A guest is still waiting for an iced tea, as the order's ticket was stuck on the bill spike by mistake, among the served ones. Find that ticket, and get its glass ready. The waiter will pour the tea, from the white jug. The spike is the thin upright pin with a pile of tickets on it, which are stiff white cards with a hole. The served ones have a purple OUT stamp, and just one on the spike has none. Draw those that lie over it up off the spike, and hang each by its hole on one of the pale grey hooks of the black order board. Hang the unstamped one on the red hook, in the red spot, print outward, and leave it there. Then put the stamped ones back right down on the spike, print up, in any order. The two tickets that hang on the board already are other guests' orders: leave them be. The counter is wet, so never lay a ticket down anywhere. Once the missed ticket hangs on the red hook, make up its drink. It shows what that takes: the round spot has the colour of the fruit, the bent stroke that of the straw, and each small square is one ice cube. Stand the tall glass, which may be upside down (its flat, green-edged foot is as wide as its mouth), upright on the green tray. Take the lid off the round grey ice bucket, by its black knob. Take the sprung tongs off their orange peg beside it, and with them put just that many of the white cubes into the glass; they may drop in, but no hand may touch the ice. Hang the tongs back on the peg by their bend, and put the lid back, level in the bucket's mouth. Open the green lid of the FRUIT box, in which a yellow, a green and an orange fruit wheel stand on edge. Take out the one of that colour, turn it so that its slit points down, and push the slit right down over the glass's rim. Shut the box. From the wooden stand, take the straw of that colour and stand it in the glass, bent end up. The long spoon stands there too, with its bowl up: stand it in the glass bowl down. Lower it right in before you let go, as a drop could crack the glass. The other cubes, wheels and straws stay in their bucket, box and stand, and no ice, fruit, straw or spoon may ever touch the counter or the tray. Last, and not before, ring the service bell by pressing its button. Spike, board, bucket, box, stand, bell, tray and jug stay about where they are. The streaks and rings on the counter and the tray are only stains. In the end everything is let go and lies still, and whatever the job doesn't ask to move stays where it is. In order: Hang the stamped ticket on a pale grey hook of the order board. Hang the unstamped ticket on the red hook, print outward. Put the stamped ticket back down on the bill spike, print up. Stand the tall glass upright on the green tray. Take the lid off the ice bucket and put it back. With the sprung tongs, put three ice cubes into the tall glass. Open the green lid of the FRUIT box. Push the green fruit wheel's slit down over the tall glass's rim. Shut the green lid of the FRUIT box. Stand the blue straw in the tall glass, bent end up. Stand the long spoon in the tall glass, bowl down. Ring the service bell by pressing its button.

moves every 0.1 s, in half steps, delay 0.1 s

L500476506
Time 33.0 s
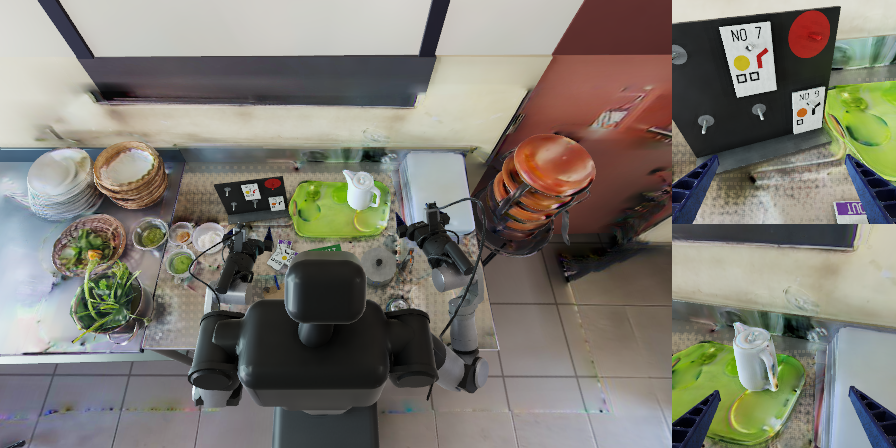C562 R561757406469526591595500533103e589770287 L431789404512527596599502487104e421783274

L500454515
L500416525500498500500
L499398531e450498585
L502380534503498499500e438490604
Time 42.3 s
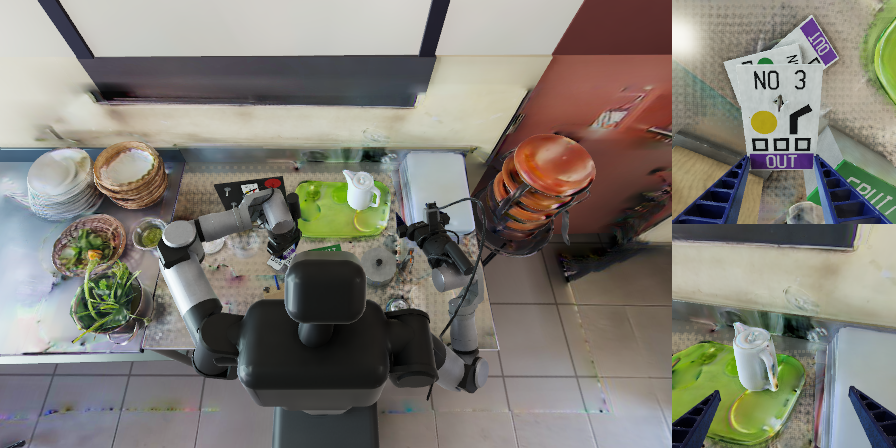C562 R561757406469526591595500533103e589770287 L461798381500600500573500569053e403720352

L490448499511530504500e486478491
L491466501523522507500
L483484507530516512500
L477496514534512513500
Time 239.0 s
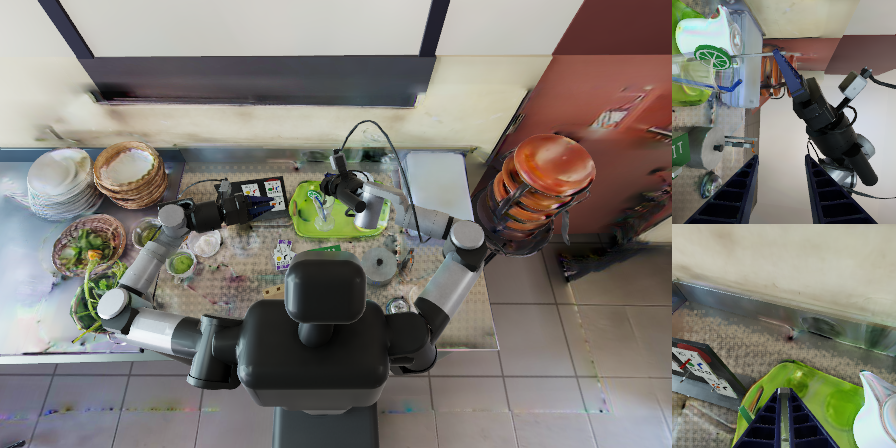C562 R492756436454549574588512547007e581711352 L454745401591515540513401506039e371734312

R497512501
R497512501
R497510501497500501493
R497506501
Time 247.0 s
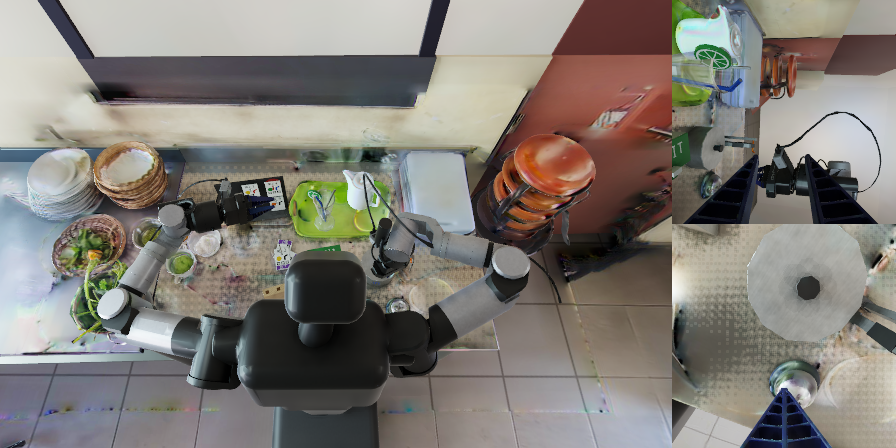C562 R545790358496600503588502548000e601703331 L454745401591515540513401506039e371734312

R542518436479498487500
R525510462488498492500e506514495
R522512465490498493500e505516497
R523514461488498492500
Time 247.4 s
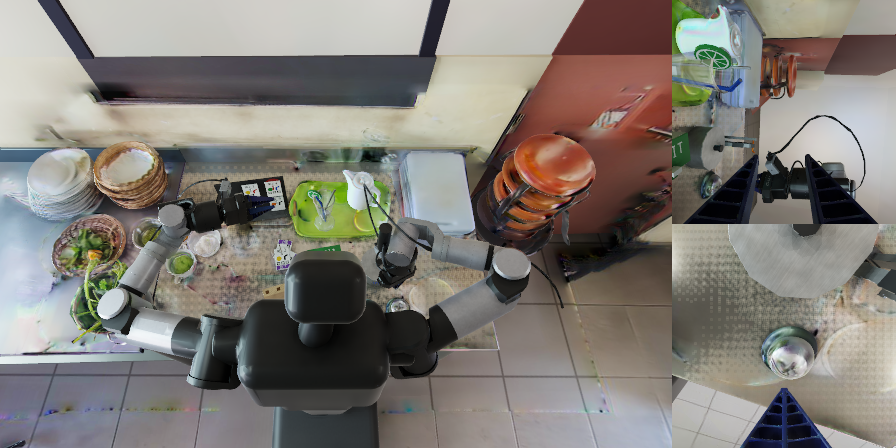C562 R551792349503600493587501549000e602705330 L454745401591515540513401506039e371734312

R526514458486498491500
R522512465488498492500
R517510472491498495500
R510514482495498496500
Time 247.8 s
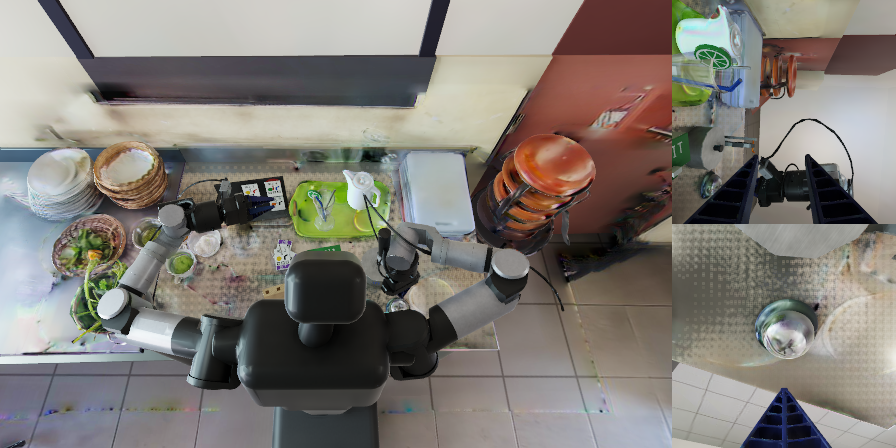C562 R556795342508598485587500549000e603706330 L454745401591515540513401506039e371734312

R507516492
R502516492
R502514492
R502512492498500499500
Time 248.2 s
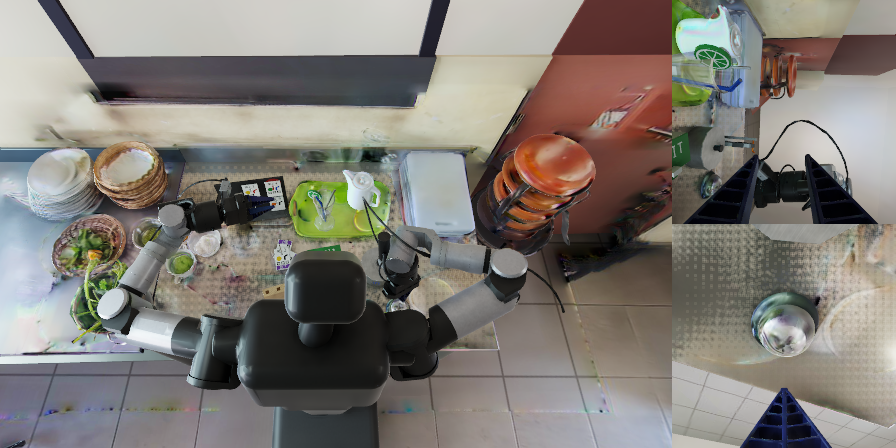C562 R557798340510598484587499550000e603708331 L454745401591515540513401506039e371734312

R502512494
R501514496496500499500
R501510496
R503504499
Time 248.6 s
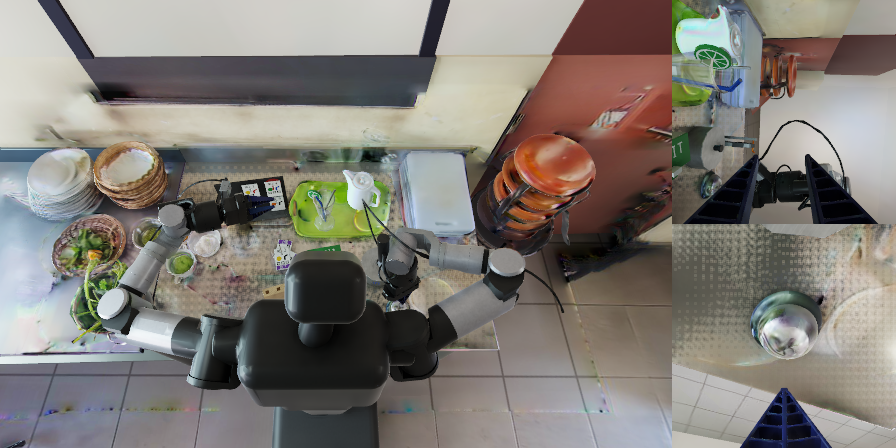C562 R557800339511598482587500550000e602709331 L454745401591515540513401506039e371734312

hold
hold
hold
R502512501
R503520505
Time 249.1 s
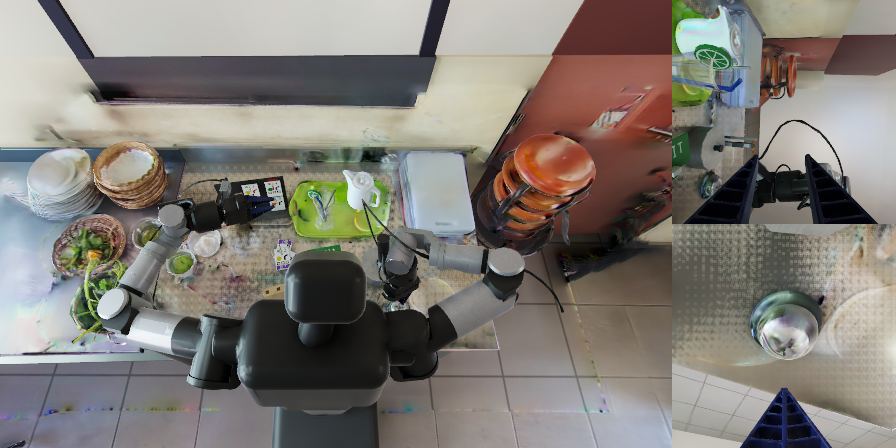C562 R557801339511598482587500550000e602710331 L454745401591515540513401506040e371734312

R501522504
R501514503
R500512500
R498512499
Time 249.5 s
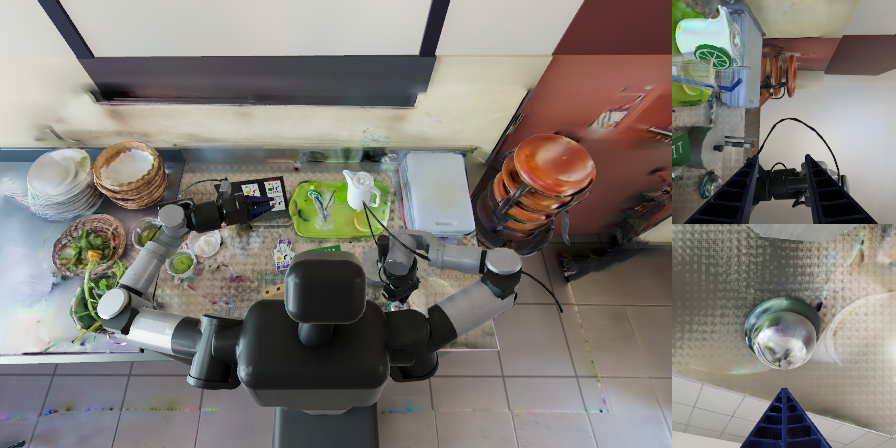C562 R558804340511598482587500550000e602711332 L454745401591515540513401506040e371734312

R498514499
R498514499
R498514499
R498510499
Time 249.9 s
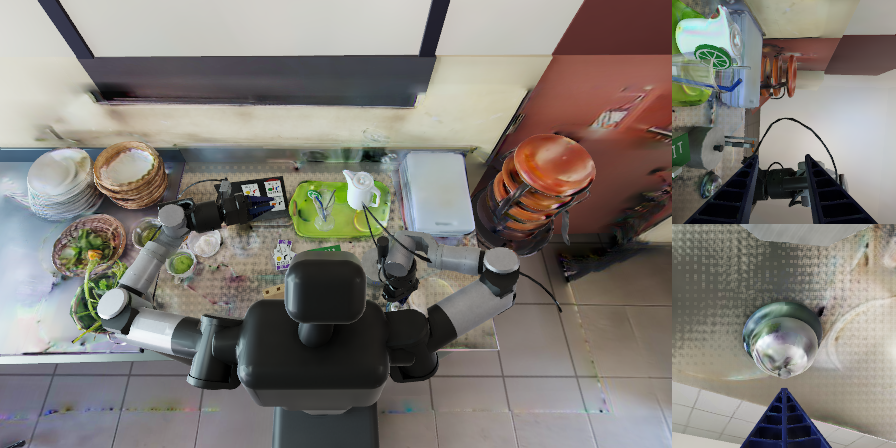C562 R558807340511598482586500550000e602713333 L454745401591515540513401506040e371734312

R498506499
hold
hold
hold
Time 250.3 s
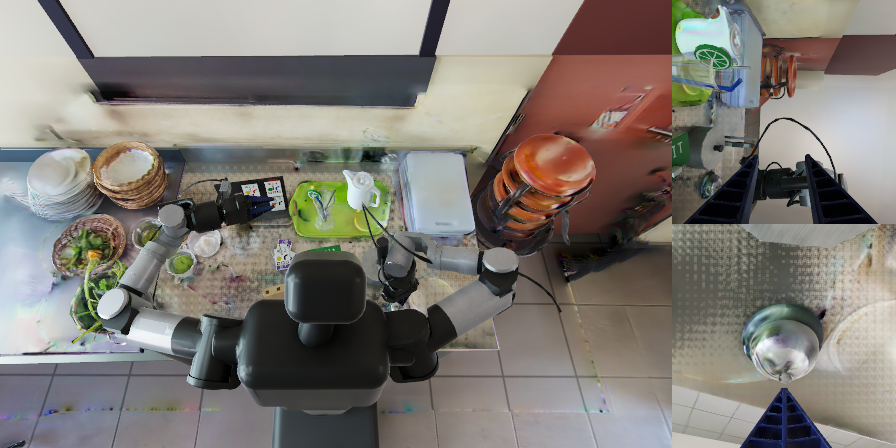C562 R558808340511598482587500550000e602714333 L454745401591515540513401506040e371734312

hold
R498506499
R499510502
R500510500
R500508500
R498508499
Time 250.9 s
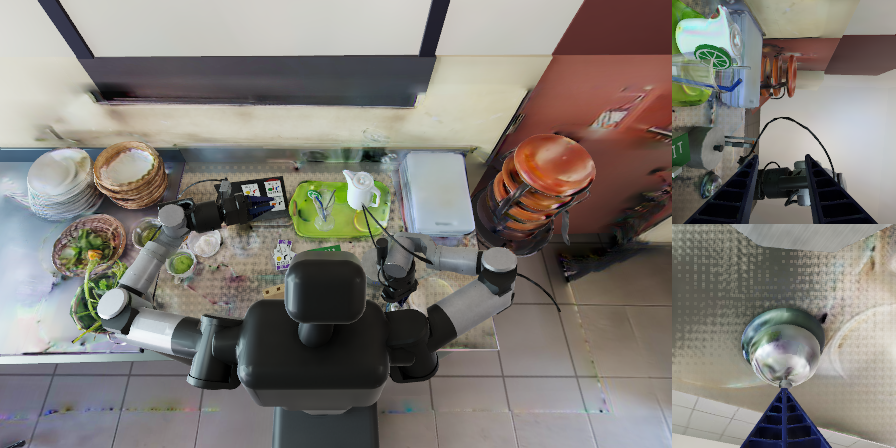C562 R558810340511598482587500550000e601714333 L454745401591515540513401506040e371734312

R500508500
R500508500
R500508500
R500508500
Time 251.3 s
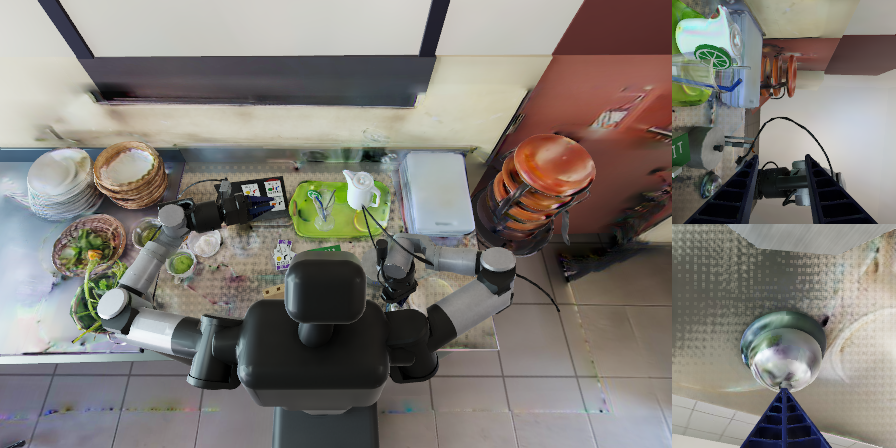C562 R558811340511598482587500550000e601715334 L454745401591515540513401506040e371734312

R500500500
hold
hold
R500498500
R500496500
R500496500
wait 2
R498478499
R497458501
R499434504502498501524
R499420504502498501524
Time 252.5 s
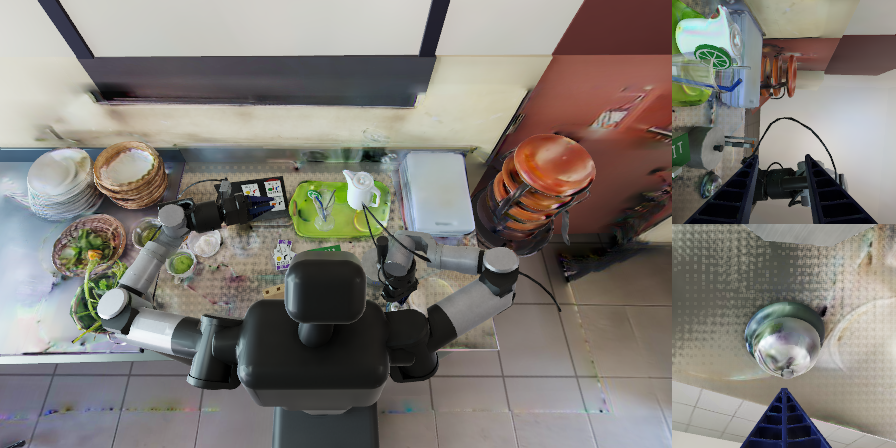C562 R558805340511598481587500550003e602712333 L454745401591515540513401506040e371734312

R500428506502498501533
R501444504502500501518
R499470502503500499510
R499490502
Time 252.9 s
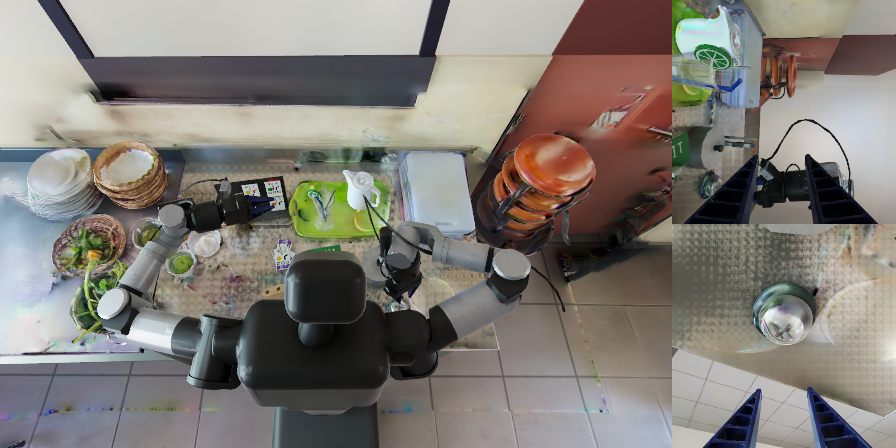C562 R558792340510598482587500550038e603706330 L454745401591515540513401506040e371734312

hold
hold
hold
hold
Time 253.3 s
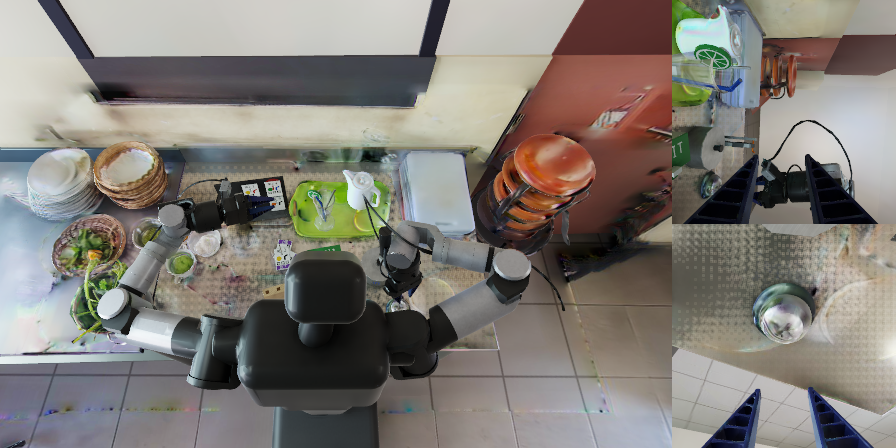C562 R557792340511598482586500550039e603705330 L454745401591515540513401506040e371734312

hold
hold
hold
hold
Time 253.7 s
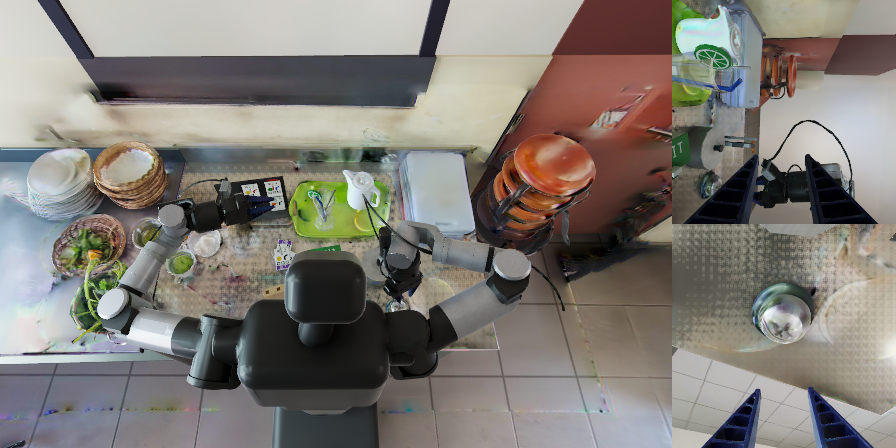C562 R557792340511598482586500550039e603705330 L454745401591515540513401506040e371734312

hold
hold
hold
hold
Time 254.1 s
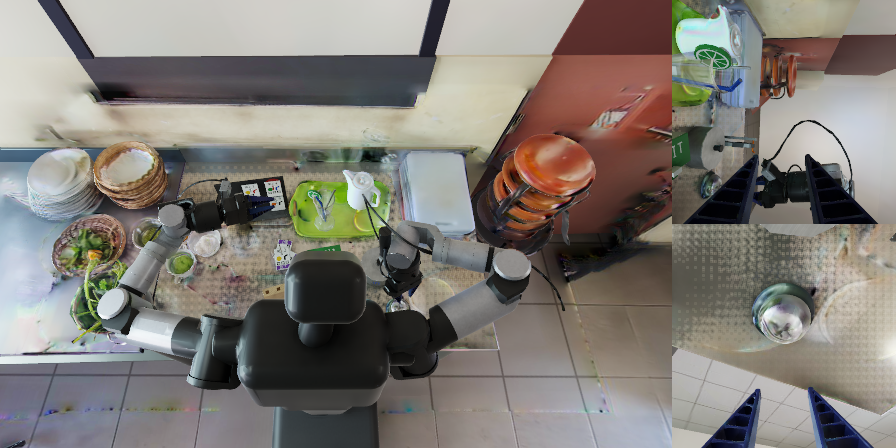C562 R557792340511598482586500550039e603705330 L454745401591515540513401506040e371734312

hold
hold
hold
hold
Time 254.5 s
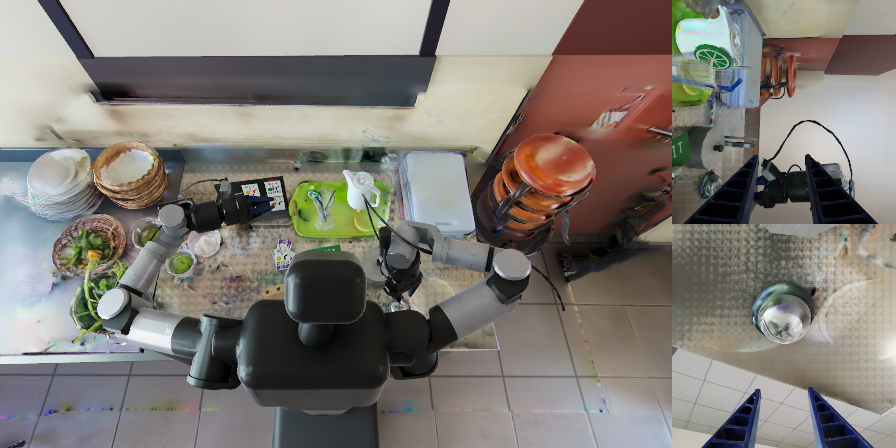C562 R557792340511598482586500550039e603705330 L454745401591515540513401506040e371734312

done
